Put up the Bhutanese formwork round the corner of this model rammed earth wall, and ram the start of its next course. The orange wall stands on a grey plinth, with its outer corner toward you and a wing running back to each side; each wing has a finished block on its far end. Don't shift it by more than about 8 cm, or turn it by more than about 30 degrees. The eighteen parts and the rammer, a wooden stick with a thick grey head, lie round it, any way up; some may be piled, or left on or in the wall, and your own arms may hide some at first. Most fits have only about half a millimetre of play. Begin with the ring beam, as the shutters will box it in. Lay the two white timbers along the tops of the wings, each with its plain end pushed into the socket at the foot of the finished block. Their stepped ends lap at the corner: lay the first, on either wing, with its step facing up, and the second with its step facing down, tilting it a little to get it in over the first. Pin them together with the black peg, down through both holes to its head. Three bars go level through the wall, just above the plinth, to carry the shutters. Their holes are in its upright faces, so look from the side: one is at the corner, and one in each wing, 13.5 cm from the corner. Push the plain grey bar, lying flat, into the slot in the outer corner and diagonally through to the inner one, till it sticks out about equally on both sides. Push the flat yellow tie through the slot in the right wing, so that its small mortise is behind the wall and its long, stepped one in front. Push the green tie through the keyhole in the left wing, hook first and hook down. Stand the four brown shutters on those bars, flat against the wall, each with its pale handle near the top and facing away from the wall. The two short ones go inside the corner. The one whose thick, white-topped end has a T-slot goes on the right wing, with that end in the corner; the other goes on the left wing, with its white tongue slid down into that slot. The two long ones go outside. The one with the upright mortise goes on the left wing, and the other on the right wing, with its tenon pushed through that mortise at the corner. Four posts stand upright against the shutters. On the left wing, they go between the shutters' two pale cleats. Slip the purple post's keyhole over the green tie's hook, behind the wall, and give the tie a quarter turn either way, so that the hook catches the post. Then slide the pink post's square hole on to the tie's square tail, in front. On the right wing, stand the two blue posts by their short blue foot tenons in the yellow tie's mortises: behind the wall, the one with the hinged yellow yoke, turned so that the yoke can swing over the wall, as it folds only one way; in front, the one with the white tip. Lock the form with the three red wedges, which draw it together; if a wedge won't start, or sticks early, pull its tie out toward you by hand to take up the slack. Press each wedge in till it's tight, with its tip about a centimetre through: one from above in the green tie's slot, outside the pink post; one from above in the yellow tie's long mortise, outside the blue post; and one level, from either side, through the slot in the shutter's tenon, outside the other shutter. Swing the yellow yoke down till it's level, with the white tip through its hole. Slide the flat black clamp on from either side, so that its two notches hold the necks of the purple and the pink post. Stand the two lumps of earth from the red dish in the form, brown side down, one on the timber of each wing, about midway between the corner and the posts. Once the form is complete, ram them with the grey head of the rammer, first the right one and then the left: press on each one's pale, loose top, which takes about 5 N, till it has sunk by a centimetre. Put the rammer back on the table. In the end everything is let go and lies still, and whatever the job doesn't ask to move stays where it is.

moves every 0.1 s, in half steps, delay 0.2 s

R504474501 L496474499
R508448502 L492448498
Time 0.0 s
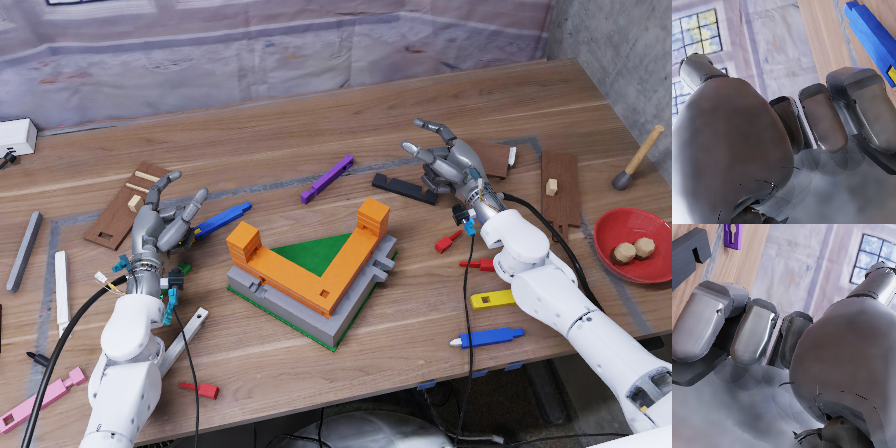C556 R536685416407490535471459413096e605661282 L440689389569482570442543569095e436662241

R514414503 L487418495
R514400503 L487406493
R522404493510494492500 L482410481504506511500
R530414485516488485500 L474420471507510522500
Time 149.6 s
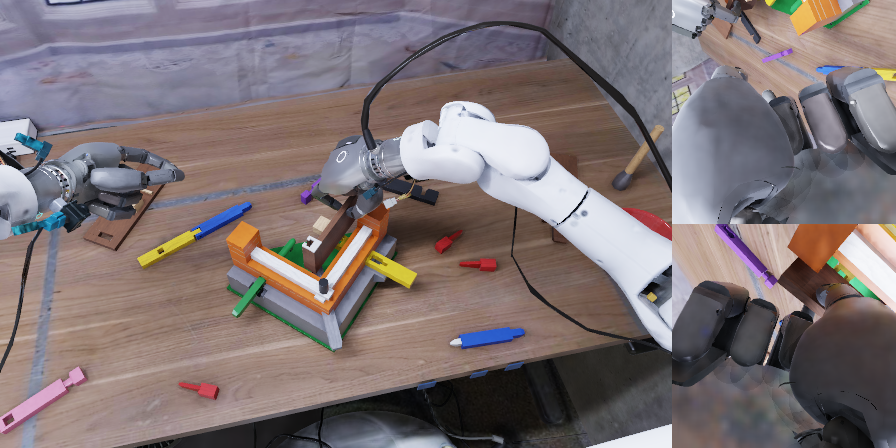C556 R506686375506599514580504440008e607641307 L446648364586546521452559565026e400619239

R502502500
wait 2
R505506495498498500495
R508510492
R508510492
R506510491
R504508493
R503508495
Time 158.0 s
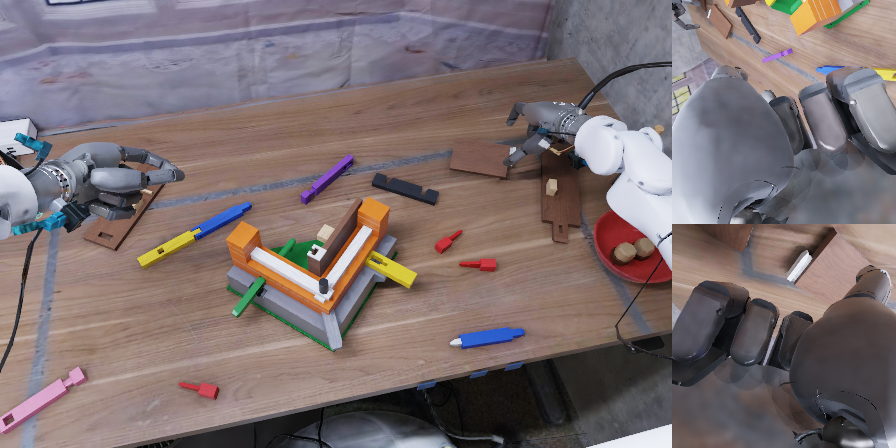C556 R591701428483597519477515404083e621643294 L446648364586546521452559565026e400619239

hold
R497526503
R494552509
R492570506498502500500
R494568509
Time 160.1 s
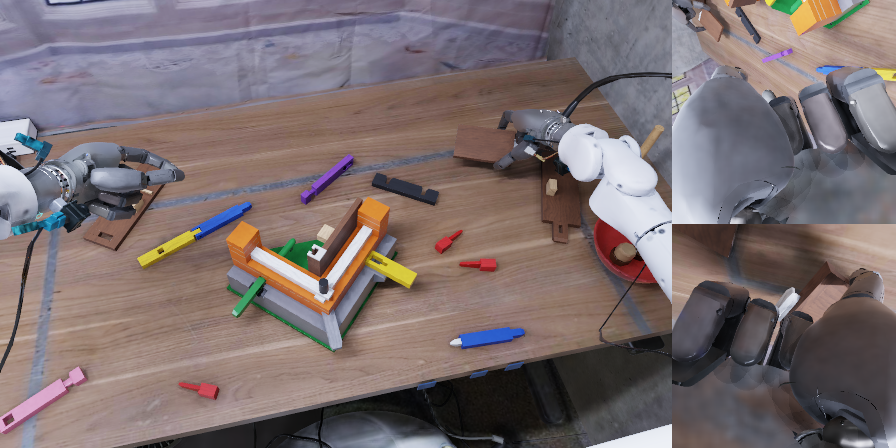C556 R589709431483597519477515404072e616644297 L446648364586546521452559565026e400619239

hold
R488478489502494499490 L520494503503506497500
R476458478507488497490 L541486508508510494500
R464446471512482494490 L559488510510512492493
R461448464514480493490 L568494508511514490493
R464460469512482494490 L561498504508512492500
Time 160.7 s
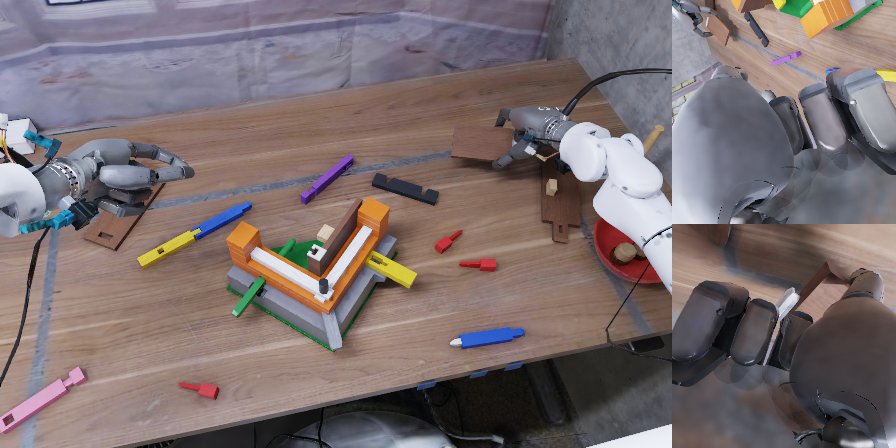C556 R586704429484596521482518403072e619645295 L451647365588543519457558569026e401621240

R466460469512482494490 L564500500508512492500
R463454467512480493490 L571496502511512490500
R461452466514480491490 L572498500511512490500
R459454464514480491490 L572496498509510490500
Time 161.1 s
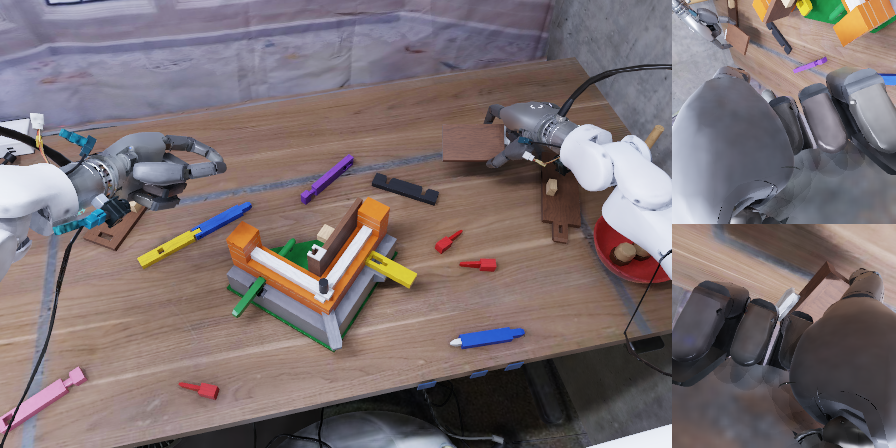C556 R578696422484595526496526404072e625644289 L464645366592537514466555577022e403625242

R458454461512478491490 L575494497509510490500
R459456466512478491490 L571494494509510490500
R461454466514480491490 L565496495506508493500
R457454463515478489490 L560498498505506495500
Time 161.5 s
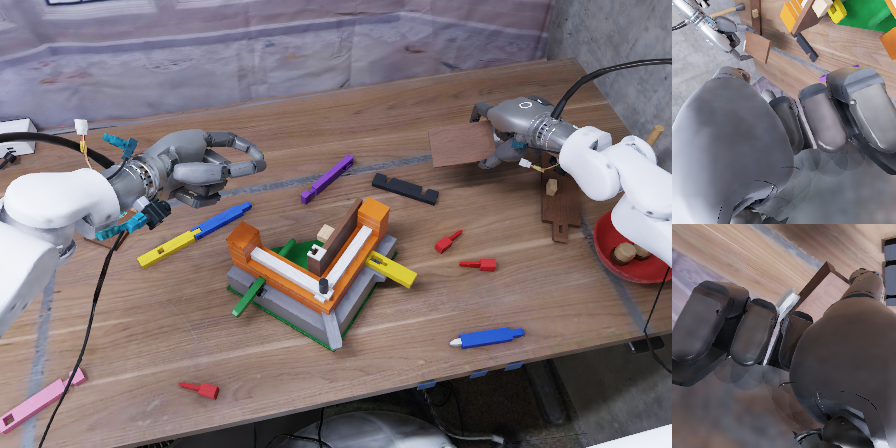C556 R570687415486593533512534407072e631642284 L478644366595530510476551582022e406631244

R461458466512480491490 L554496498505504495500
R461456466512480491490 L546498498505504495500
R457454463513480489490 L539502499
R461458466513482489490 L533506500
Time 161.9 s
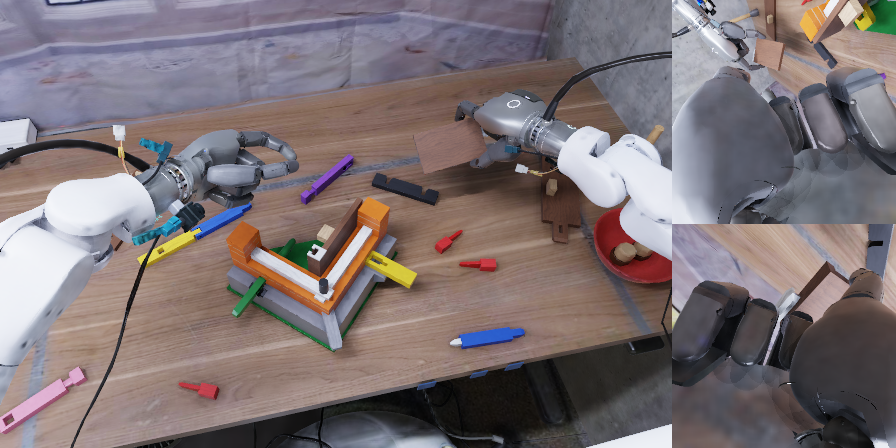C556 R562679408487591539527541413072e635638282 L489643366596526507480549585022e409635246

R461458466513480489490 L518502500
R457456463513478487490 L506498499
R461458466513482489490
R461460466513482489490
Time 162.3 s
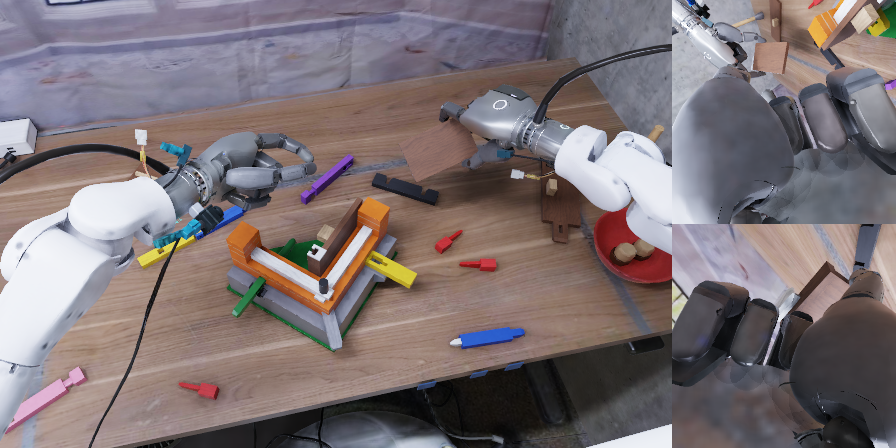C556 R555671401489588545542545421072e638634280 L494644365597525507482549585022e411637247

R458458461513480487490
R461460466513482489490
R460458468513482487490
R457456465516480485490
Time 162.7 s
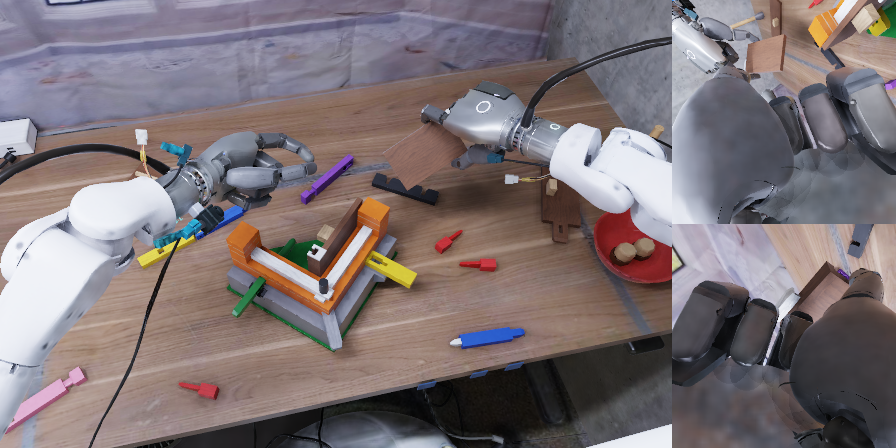C556 R547663394490585551555548432072e640630281 L494644365597525507482549586022e411637247

R460458468513482489490
R461462466513482489490
R457458463516480485490
R461464466513484487490e493502511
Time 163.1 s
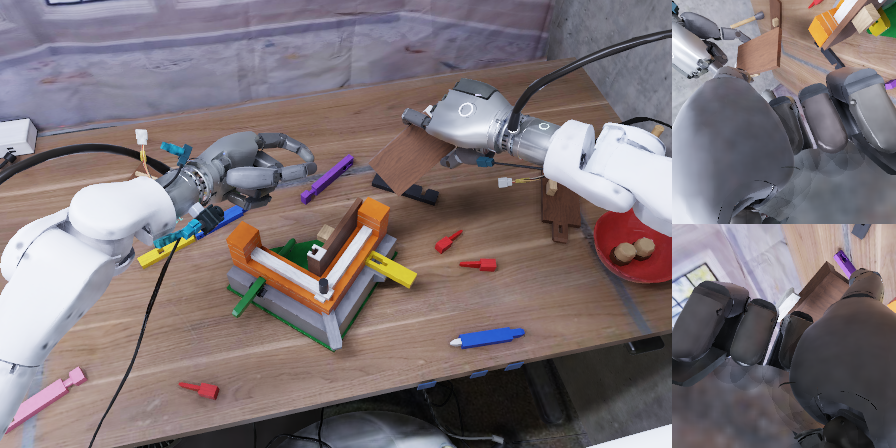C556 R539655388491581558567548444072e641627282 L494644365597525507482548586022e411637247

R460464468513484487490e491506514
R457462465515482487490
R460462470513484489490
R469472474511488490490
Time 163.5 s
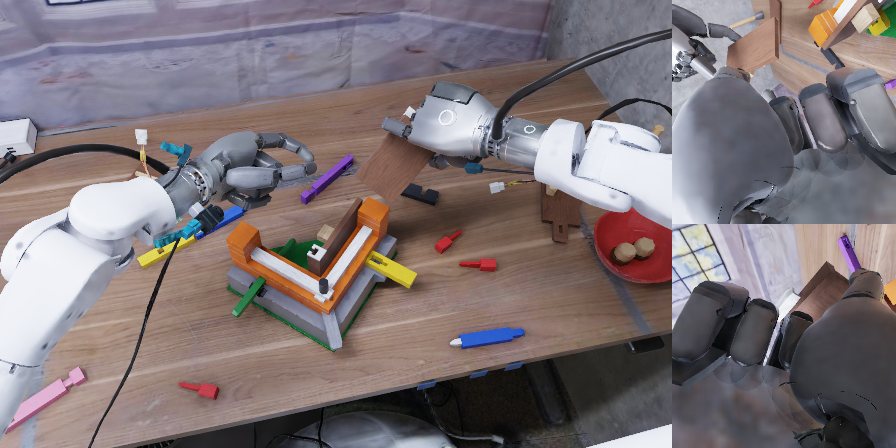C556 R532649381491576564578545457072e641626284 L494644365597525507482548586022e411637247

R474476480510490492490
R478482480508490492490
R481486483506492493490e489510510
R484488488505494495490e490512508
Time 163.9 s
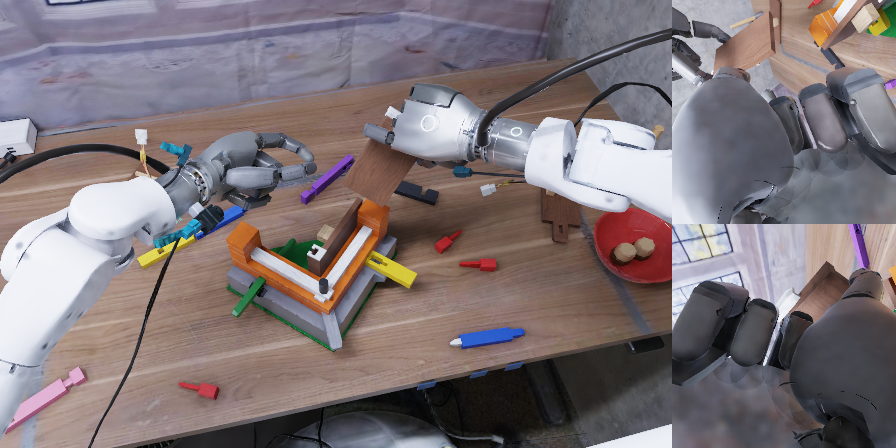C556 R526644376491573568584542467072e640625287 L494644365597525507482548586022e411637247

R486490491507494497490
R488494491507494497490
R486498489505494497490
R486498489503496495490
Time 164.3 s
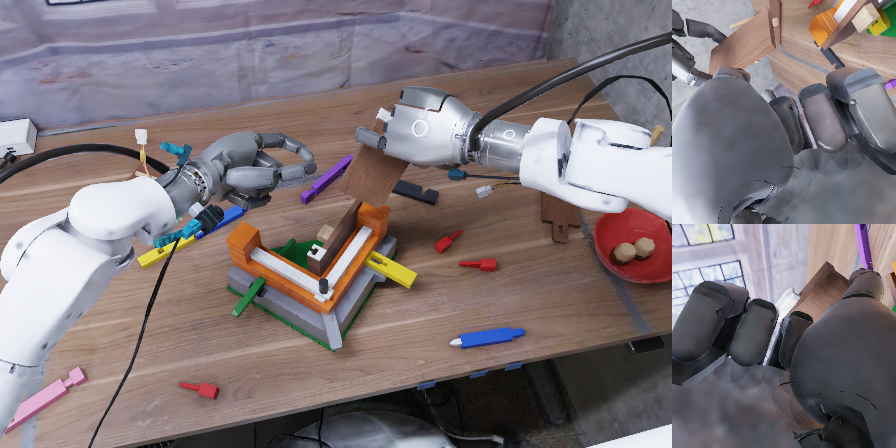C556 R523643374491570571587540472072e638626289 L494644365597525507482548586022e411637247

R488496491503496497490
R491496494
R497498497
hold
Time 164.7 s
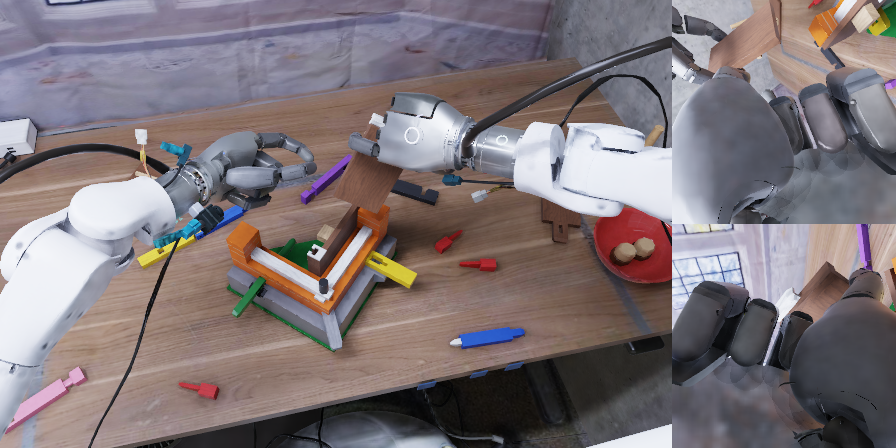C556 R521643372490569572589538475072e638626290 L494644365597525507482548586022e411637248

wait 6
L522504503
L542510504498500501500
L556510499
L550506497
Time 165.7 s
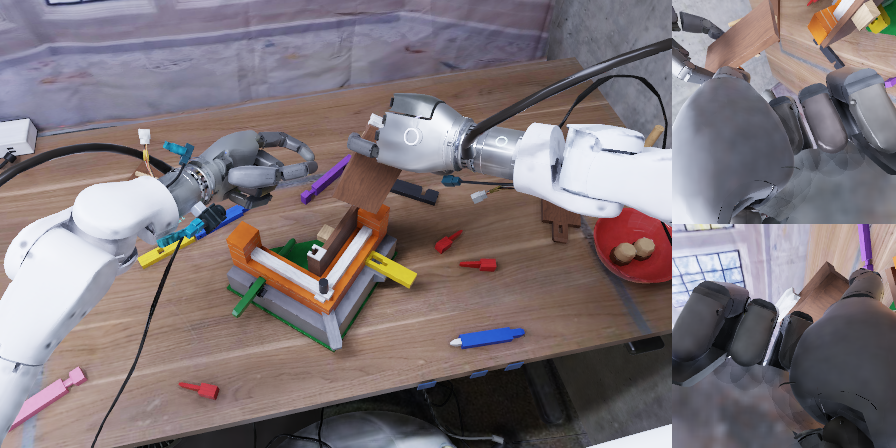C556 R521643372490569572589538475072e638626290 L495645366596526508480548585022e412638248

L535504498
L529506499
L525506500
L521504499
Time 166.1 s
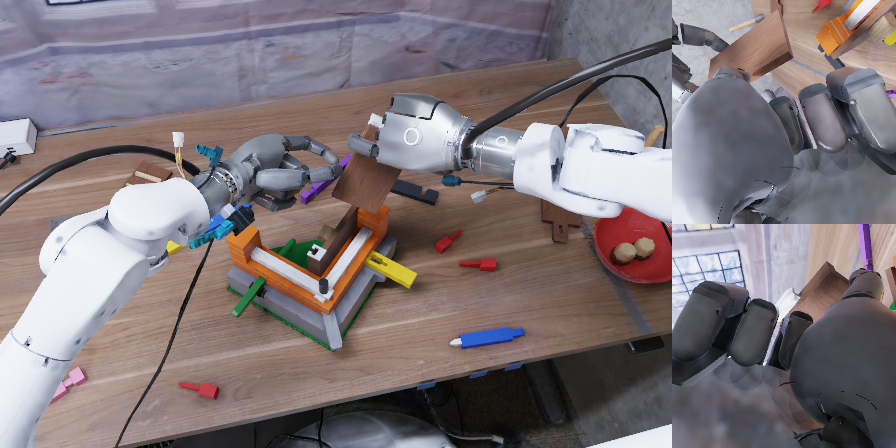C556 R521643372490569572589539475072e638626290 L503646366596526507481549585022e415641252

L518504500
L518504500
L519504498
L516504500
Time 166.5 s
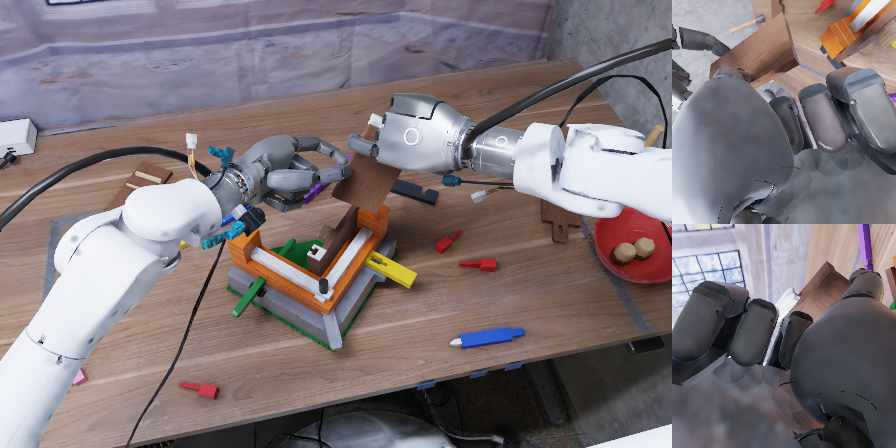C556 R521643372490569572589539475072e638626290 L506647367596526507481549585022e417642253

L512502501498500500489
L510500500498500500489
L506498499500500500488
L502500499500500500491
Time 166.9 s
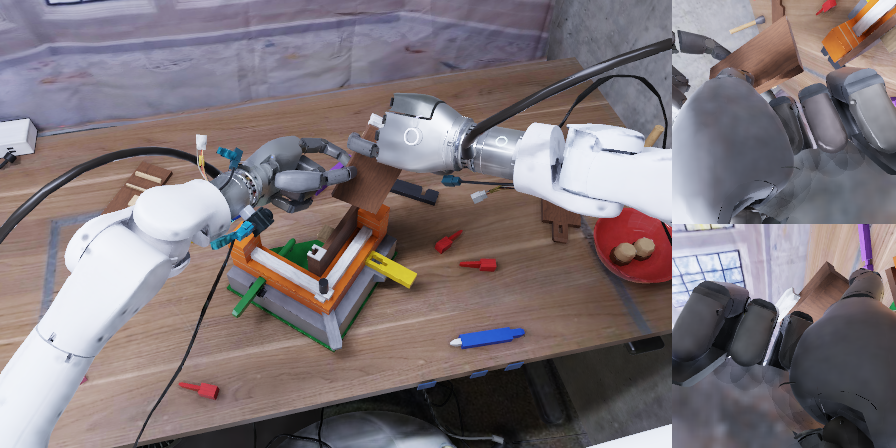C556 R521643372490569572589538475072e638626290 L508647367596526507481549585012e418643254

L502500499500500500494
L502500499500500500494
L502500499500500500494
hold
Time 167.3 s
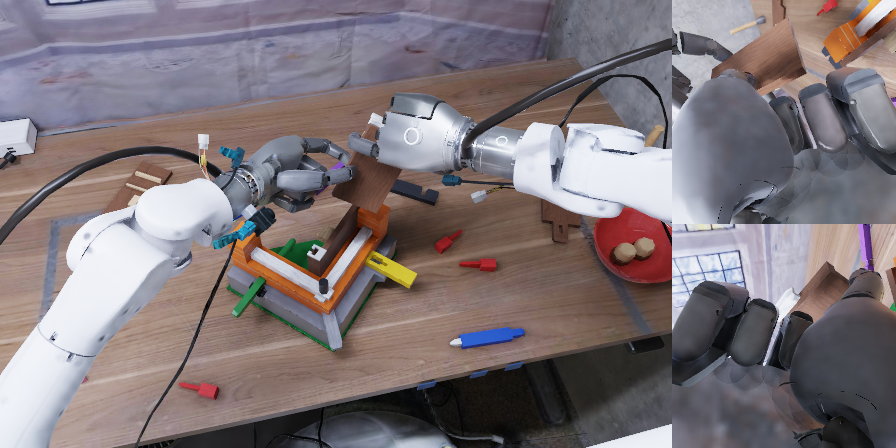C556 R521642372490569572589538475072e638626290 L509647367596526507481549585009e418643255

hold
R500500500500500500514
R500500500500500500505
hold
hold
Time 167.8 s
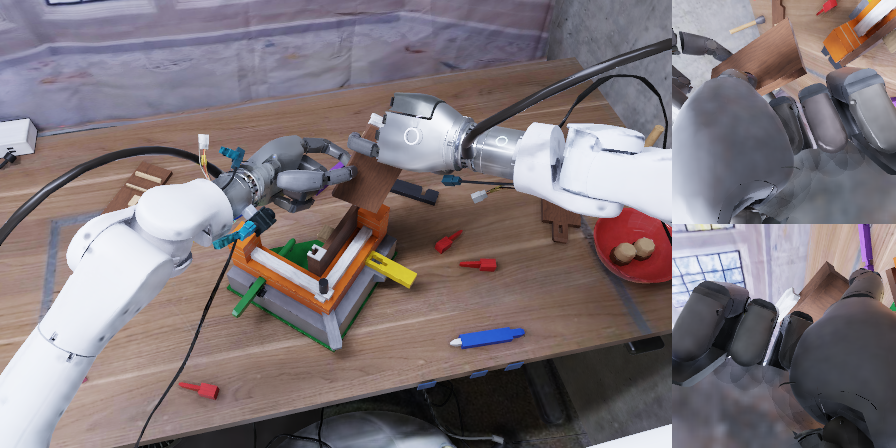C556 R521642372490569572589539475073e638626290 L509647367596526507480549585009e418643255

hold
hold
R501502504500500500515
R504502509500500500515
R507492497500502500506
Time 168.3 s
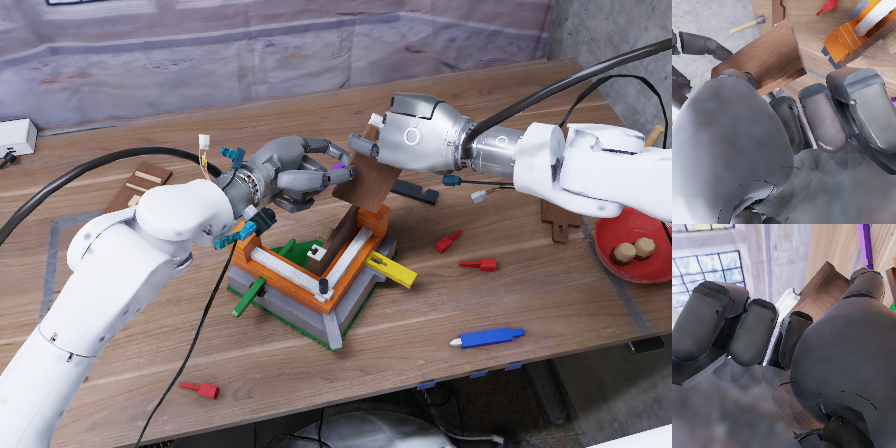C556 R521642372490569572589539476076e638626290 L509647367596526507480549585008e418643255

R509482486
R508472473
R509468469
R509468471
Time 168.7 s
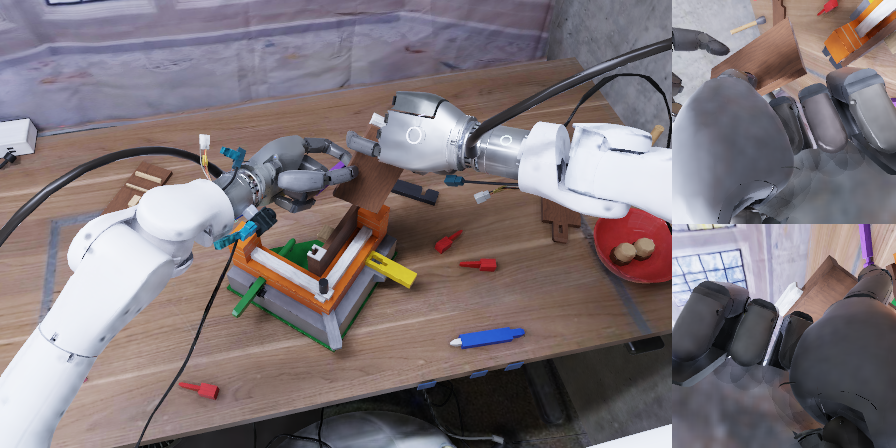C556 R521640370489569572589539475086e639625289 L509647366596526507481549585008e418643255

R508472475e501504494
R507486489e497512497
R500494498
hold
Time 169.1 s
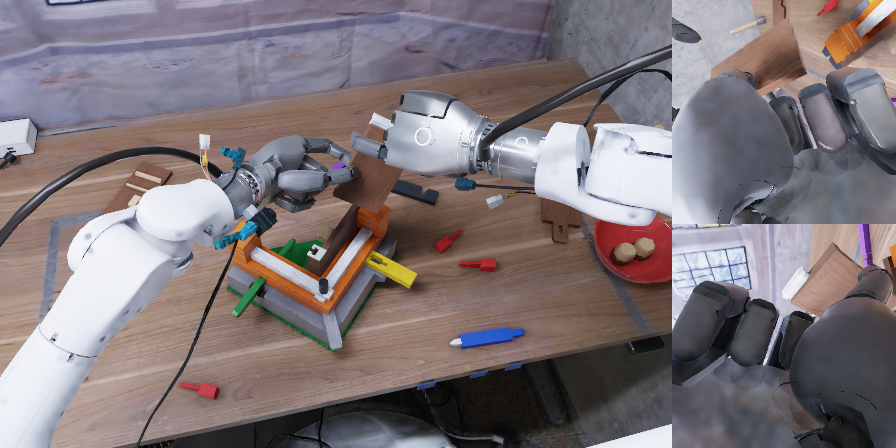C556 R522634364490569572589539475086e640623287 L509647366596526507481549585008e418643255

hold
hold
R504502501
hold
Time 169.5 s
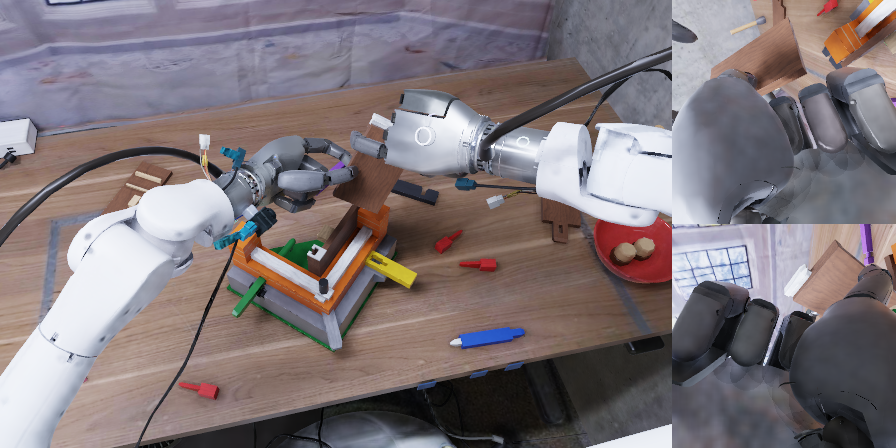C556 R522634364490569572589539475086e640624287 L509647366596526507481549585008e418643255

hold
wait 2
R496478493494498499500 L493484503506500499495
R492456484488498499500 L486468505515500499495
R486454474479500503460 L478468507524502502495
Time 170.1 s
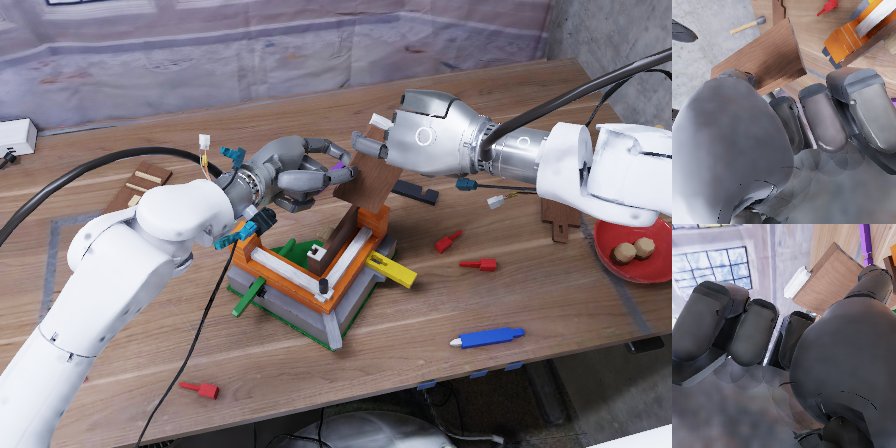C556 R522634363490570571589538475086e640623288 L509647366596526507481549585008e418643254

R482470465472500504460 L474480506530504503495
R476488455466496504463 L468496505532508505495
R476498453464494504481 L466506506531508509495
R476514453464494504494 L465512508530508513495
